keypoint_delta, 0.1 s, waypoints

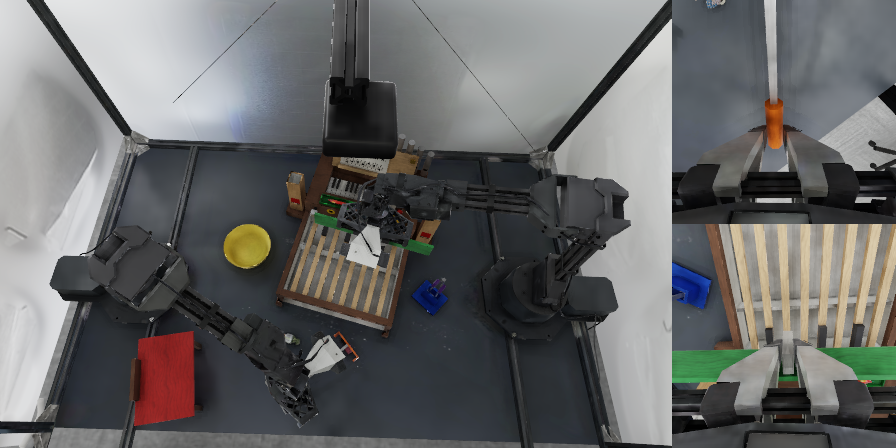R 93 820 355, -3 100 -8, -96 0 29, 10. L -91 959 43, -10 98 -14, 61 -5 -79, 15. Camera 998, 2 90 43, 100 -2 0

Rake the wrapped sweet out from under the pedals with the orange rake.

R483510467492500503511500497 L475498502485501514507500493
